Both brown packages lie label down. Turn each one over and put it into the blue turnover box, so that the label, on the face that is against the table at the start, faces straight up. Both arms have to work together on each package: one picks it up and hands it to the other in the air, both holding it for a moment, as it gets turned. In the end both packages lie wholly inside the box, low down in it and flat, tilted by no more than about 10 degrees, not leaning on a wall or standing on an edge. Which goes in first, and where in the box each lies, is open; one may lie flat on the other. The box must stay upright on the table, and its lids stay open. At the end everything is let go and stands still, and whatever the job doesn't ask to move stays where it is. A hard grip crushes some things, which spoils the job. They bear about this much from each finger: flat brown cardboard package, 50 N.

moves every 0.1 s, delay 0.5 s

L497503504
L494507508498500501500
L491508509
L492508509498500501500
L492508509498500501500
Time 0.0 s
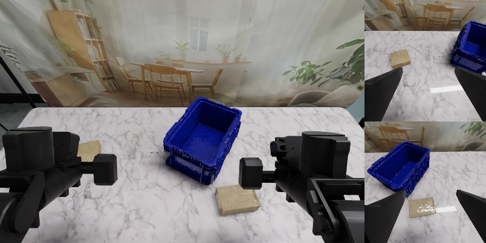C547 R553606316501564577600501498086 L443606319502564577600498498086

L493508510498500501500
L492507510498499501500
L495505506
L495505506499500501495
L493506508499501501495
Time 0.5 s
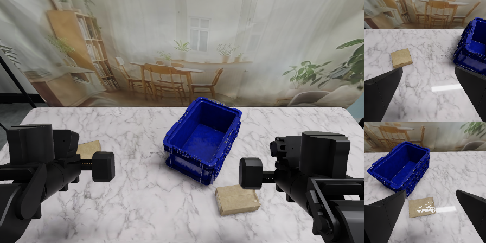C547 R553606316501564577600501498086 L439610323501567574600500499086

L491507510
L492507510498500501500
L492507510
L492507510498500501500
L491507509
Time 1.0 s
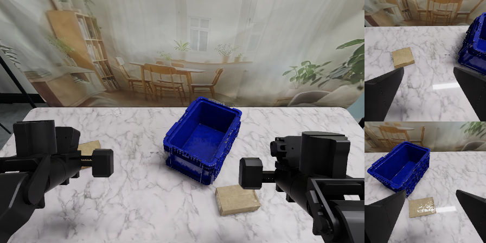C547 R553606316501564576600501498086 L436614327500569572600501499079

L494504506
L495505506499500501500
L494506508498500501500
L492507510498501501500
L492507510
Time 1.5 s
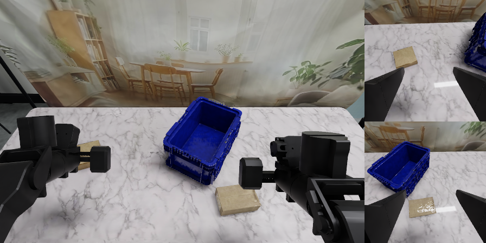C547 R553606316501564576600501498086 L432618331499571570600502499081

L492508510498501500500
L492508510
L492506509498500501500
L495505506
L495504507499501500500
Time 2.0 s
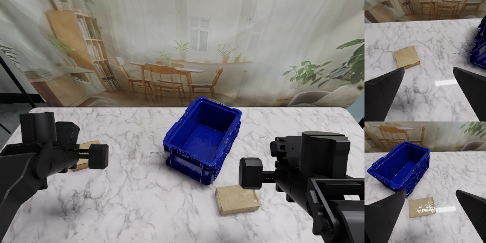C547 R553606316501564576600501498086 L428622335499573568600503498081

L494506508
L492507510499501501500
L492508509498501501500
L492507510
L491507510498501500500
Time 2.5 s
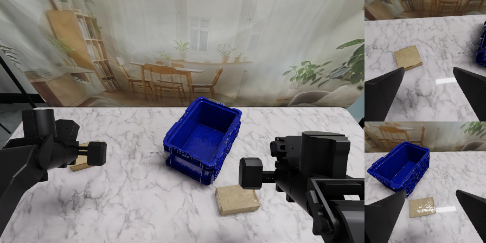C547 R553606316501564576600501498086 L426625339499575566600504497081

L492507510
L494503507
L495506506499500500494
L493505508499501501494
L492507510498501501500
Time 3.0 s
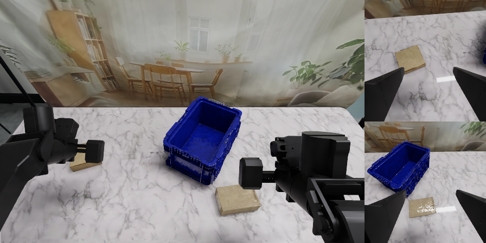C547 R553606316501564576600501498086 L421630344500577563600504495081

L492508510
L492507510498501500500
L493508509
L492506510499502500500
L494505507
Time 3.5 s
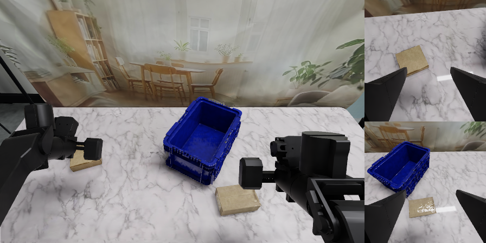C547 R553606316501564576600501498086 L418633348500579561600505493076

L494505507499501500500
L494506508
L492506510498501500500
L491507510
L491506509499502500500
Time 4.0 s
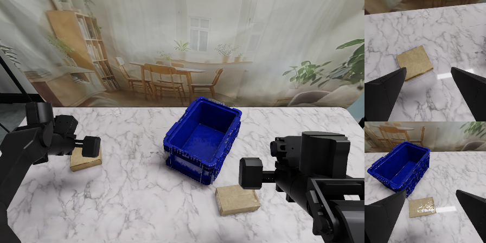C547 R553606316501564576600501498086 L414637353502581559600504491074

L492508509
L492508510498502500500
L494504507
L494504507499501500496
L494506508
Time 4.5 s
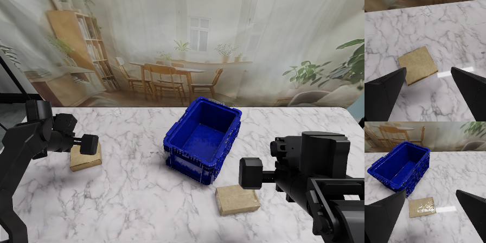C547 R553606316501564576600501498086 L411641357503582557599503490074

L492509509499501500500
L492509509498502500500
L493506510
L493506509499502499500
L493507508
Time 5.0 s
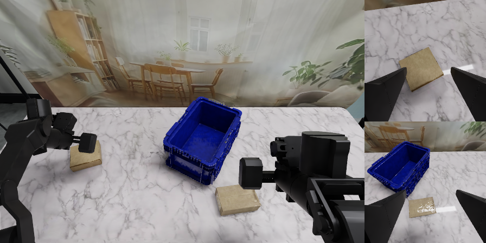C547 R553606316501564576600501498086 L408645361505583555599503487066

L494505506499501500500
L496506504
L499507503499502500500
L498508503
L498508502
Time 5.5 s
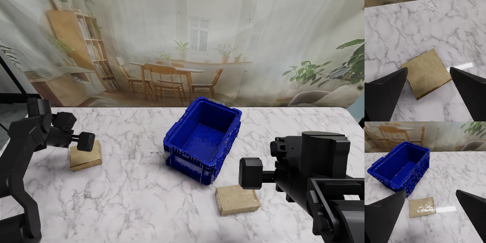C547 R553606316501564576600501498086 L404649365507585553599502484070

L499507502499501500500
L498505502
L498505502499501499500
L499504501
L499504501500501500500
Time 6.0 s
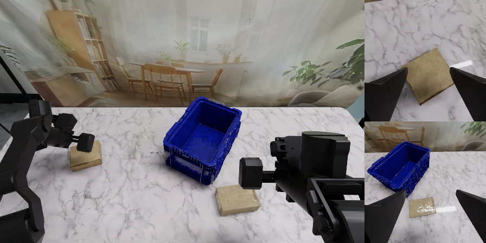C547 R553606316501564576600501498086 L403653367508586551598501482070

L499504501
L499504502
L499504501500501500500
L499503501
L499504501499501500500
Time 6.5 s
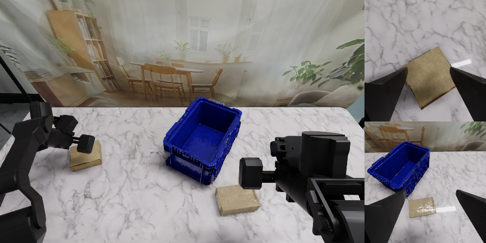C547 R553606316501564576600501498086 L402656367509586550598500481070

L499504502
L499503502500501499500
L499504501
L499503501
hold
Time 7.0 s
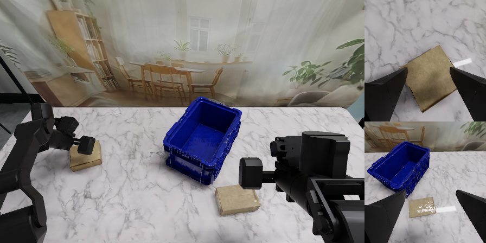C547 R553606316501564576600501498086 L402658368510586549598501479070

hold
hold
hold
hold
hold
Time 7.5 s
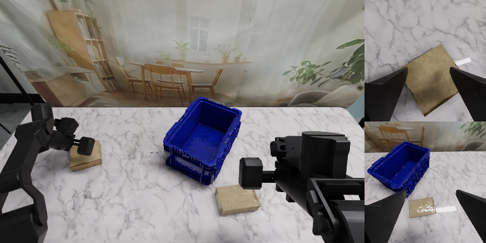C547 R553606316501564576600501498086 L401660368511587549598499479070

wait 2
L502504497
L505509494
L505513492
L505512493
L503511496
L502512497
L501511497
L502509497499500500500
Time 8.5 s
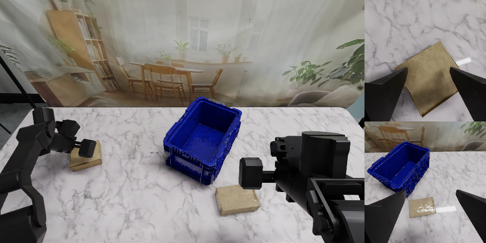C547 R553606316501564576600501498086 L403663366511586549598500478070

L505506494498498500500
L508505491497497499500
L510505489497496499500
L510506487497496499500
L510507487497496499500
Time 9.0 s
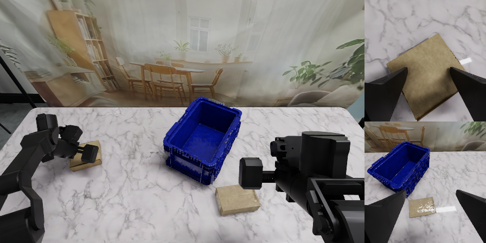C547 R553606316501564576600501498086 L403666365511586550598500478070

L511506487497496499500
L511505487497496499500
L511505487497496499500
L511506487497496499500
L511506486497496500500
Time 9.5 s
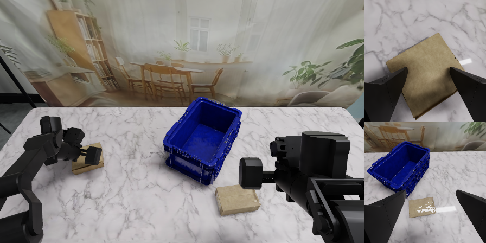C547 R553606316501564576600501498086 L407666361508587549599500484070

L511506486497495500500
L511505487497495499500
L511506486497496499500
L510506486497496499500
L510506486497496500500
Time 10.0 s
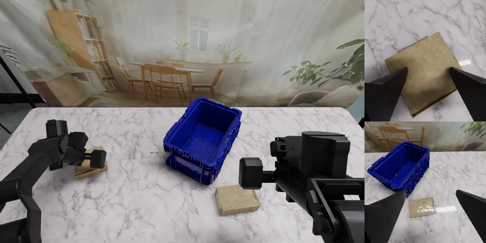C547 R553606316501564576600501498086 L412666355505588547600499491070

L511506487497496499500
L511506486498496499500
L511505486498497499500
L510505486498497500500
L511505486497496500500
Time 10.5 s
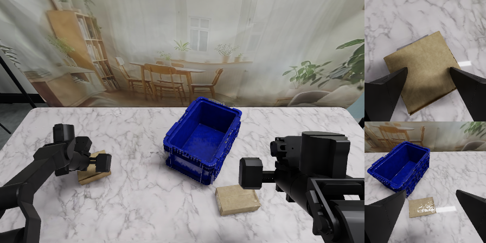C547 R553606316501564576600501498086 L417666350501589545600499499070

L511506486497496500500
L511506487498496499500
L510505486498497499500
L511505486498497500500
L511505486498497500500
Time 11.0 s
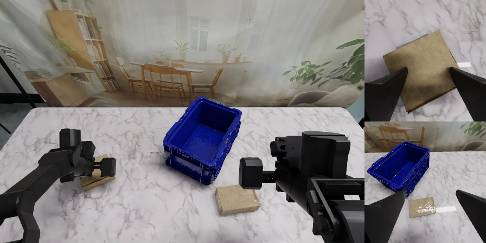C547 R553606316501564576600501498086 L422666344498590544600499505070

L511506486498497500500
L510506486498497500500
L511506485498497499500
L511505486498497499500
L511505486498497500500
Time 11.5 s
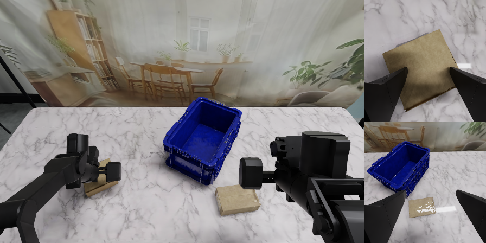C547 R553606316501564576600501498086 L427666339496590543599500511070

L511506485498497500500
L511506485498497500500
L510506485497497500500
L511506485498498500500
L510505485498498500500
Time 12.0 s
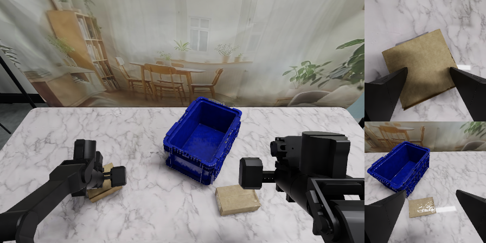C547 R553606316501564576600501498086 L431666334493590543599500516070

L511505485498498500500
L511505486499498500500
L510506485
L510505485499498500500
L511505485
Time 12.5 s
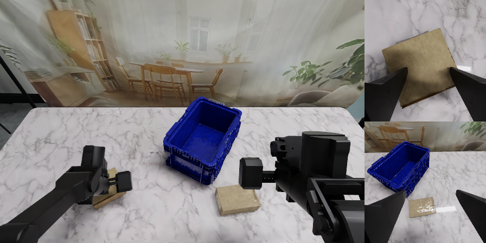C547 R553606316501564576600501498086 L436666328491590543598501520070

L511506485498498500500
L511505486
L510505486499498500500
L510506484
L510506484499499501500
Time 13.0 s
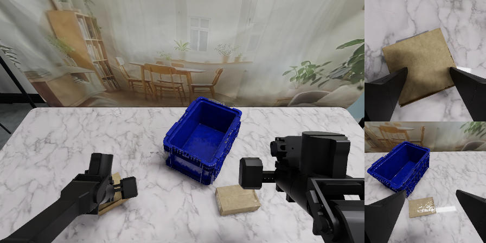C547 R553606316501564576600501498086 L441666323489590543597500524070

L511505485
L510506485498499500500
R495503499498500502500 L509506486498499500500
R490506499497500504500 L508505486
R486508499496499505500 L509505486499500500500
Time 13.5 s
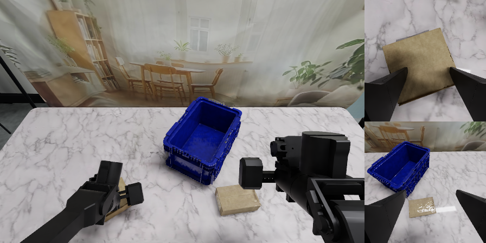C547 R553606316501564576600501498086 L446666317487589544596501527070

R487509499496499505500 L509505487
R487508499496499505500 L508505487499500501500
R487508499496499505500 L508506487499500501500
R491505499497500504500 L505505490
R491506499497500503493 L505505490
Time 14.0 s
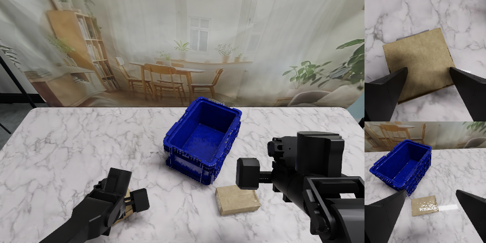C547 R550607315498567574600505498086 L450666313486588545596501528070

R489506499496500504493 L506506488499500500500
R487508499496500505500 L508505487
R487508498496500505505 L508505487
R487509498495499504500 L508506487499501500500
R487508499495500504500 L508505487
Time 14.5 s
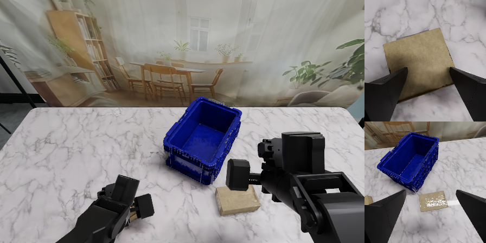C547 R545611315493571570599512498083 L454666309485587546596501529070

R491505499497500503500 L505505489
R490506499496500503500 L504505490
R489507499496500504500 L504506490499501500500
R487508499495500504500 L504505490
R486508498495500504500 L504506490
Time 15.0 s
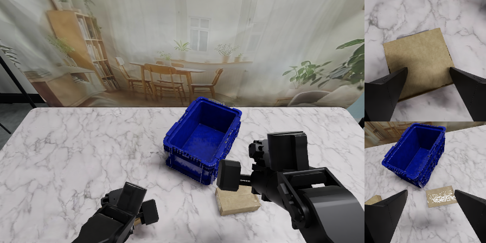C547 R538615314487576564598519497080 L457666305485586549596501529069

R487508498495500504500 L506505491
R487508498495500504500 L505505490499501501500
R490506499496500503500 L504505491
R490506499496501502493 L502504493
R488507499495501503492 L501503494
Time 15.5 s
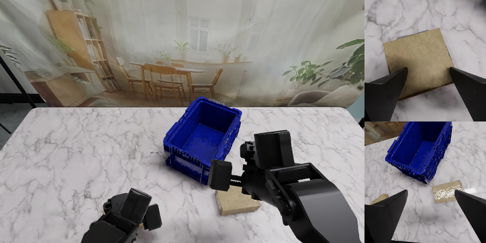C547 R533618313483579559597525495080 L460666302485585550596500528069

R486508499495501503500 L501501494
R487508498495501503500 L501501494
R487508498495501503500 L502501495
R487508499494501503500 L502500496
R490506500495500503500 L501500497
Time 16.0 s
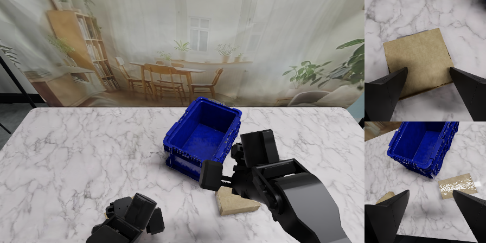C547 R527621312479582553595529492070 L461666300485585550596500528069

R490506499496500502500 L500497498501500498500
R488507498495501502500 L500496497501499497500
R486508498494501502500 L499495497501498496500
R487508499494502503500 L499495497501498496500
R487508499495502502500 L499495497500498496500
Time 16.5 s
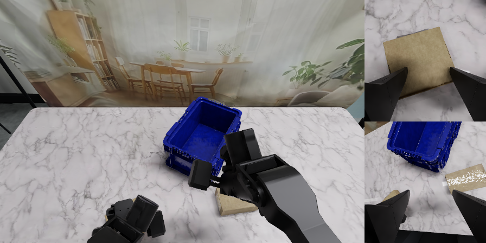C547 R521625312476586545594533488073 L462666298485586548596501527069

R487507499495501502500 L500495497500498497500
R490506498495501502500 L500496498501498497500
R490507499495501502493 L499497498501498496500
R488507499495501502493 L499498497501498495500
R486507498495501501500 L499499496501497495500
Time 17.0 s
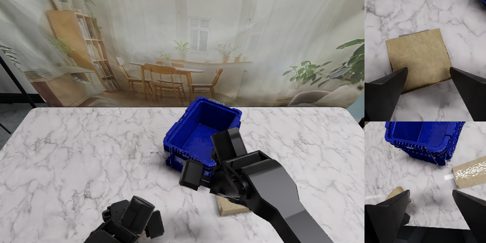C547 R515629311474589538592535483073 L462664297490587549595495529069

R486507498494502501500 L499499496501497495500
R487507499494502501500 L499498497501497495500
R487508499494502502500 L499498497501497495500
R489506499496501501500 L499499497501497496500
R489506498496502501500 L499499497501498495505
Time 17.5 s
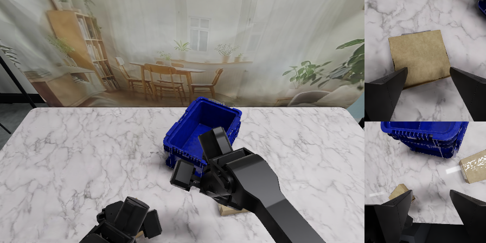C547 R509632310472591531591536478067 L462662296494586550594487533069

R488507498495502501500 L499498497501498495505
R487508498494502501500 L499499497501497495500
R487507499494502500500 L500498496502497494500
R487507499494502500500 L499499496502497494500
R487508498494502501500 L499499496501497495500
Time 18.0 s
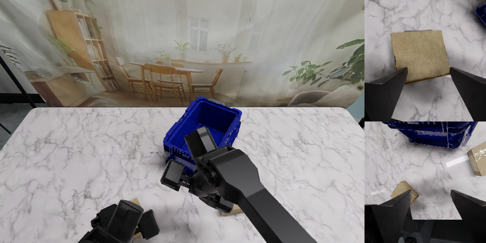C547 R503636310471593524590535472067 L461661294498585552591479537071

R489507498495502501500 L499499498501498496500
R489506499495502500493 L499498498501498496500
R488506499495502500493 L499499496501497495500
R487508498495502499500 L499498496501497494500
R487507498495503499500 L499499496501497495500
